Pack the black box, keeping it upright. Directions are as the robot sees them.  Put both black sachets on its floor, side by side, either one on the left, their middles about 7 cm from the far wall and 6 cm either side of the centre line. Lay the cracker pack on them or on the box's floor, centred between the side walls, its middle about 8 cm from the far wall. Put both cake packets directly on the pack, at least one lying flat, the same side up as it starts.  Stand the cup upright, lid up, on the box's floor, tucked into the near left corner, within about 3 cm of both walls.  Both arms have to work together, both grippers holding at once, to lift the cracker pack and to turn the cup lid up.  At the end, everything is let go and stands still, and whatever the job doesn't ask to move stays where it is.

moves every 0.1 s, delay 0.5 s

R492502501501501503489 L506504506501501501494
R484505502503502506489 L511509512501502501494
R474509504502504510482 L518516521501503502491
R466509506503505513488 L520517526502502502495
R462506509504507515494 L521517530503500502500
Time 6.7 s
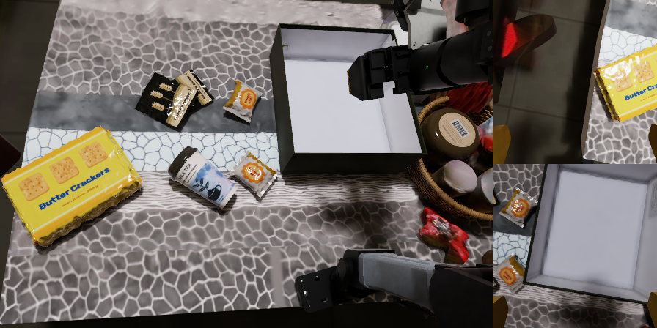C567 R567604330489587548597498526093 L395607287492590544595493532093

R471502508505506513500 L512510524504498502500
R470503509504507514488 L512511525504498502494
R467505510503507516488 L513515528503498502494
R460509510501507518494 L519521532502499501500
R465506509501506516500 L516518528
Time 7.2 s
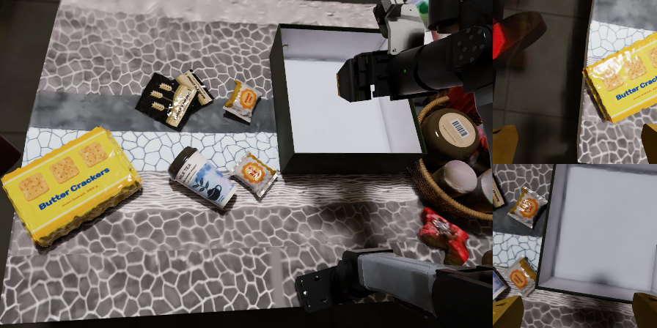C567 R560610331485588546597505523071 L403615292495591541597494525083

R465507511500507516489 L516517528503499501494
R463511512498507516489 L518515529504499502494
R458518513496507517494 L523518533504500502500
R464516512496506515500 L518516528503499501500
R464515511496506515489 L517516528504499501494
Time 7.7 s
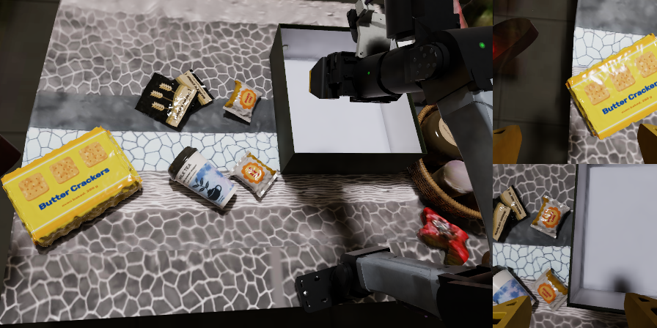C567 R548617333476585546597520514060 L413623301496591541598495521078

R462513511496506516489 L519516529504499501494
R457515511495506517494 L524519533504500502500
R463513509495505514500 L519516528503500501500
R463512509495505514500 L518515529504499501494
R462511509495505515500 L519512531506499501494
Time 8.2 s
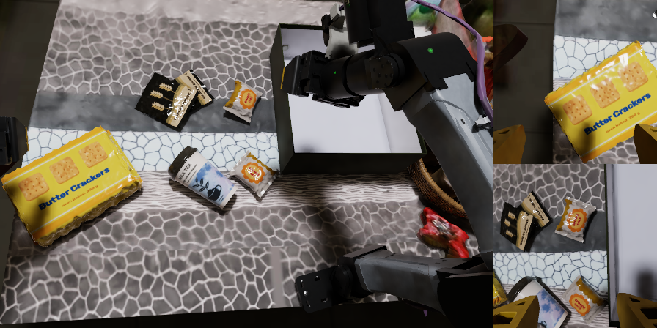C567 R538623337468584545594534504044 L421630310496591542598496518069

R457515509494505517500 L525513536507501501500
R465513507494504514500 L521510530506501501500
R464512506494504514500 L520507532506500500494
R462510507493504515500 L521504535508500500494
R457513507492504516500 L526505540508500500500
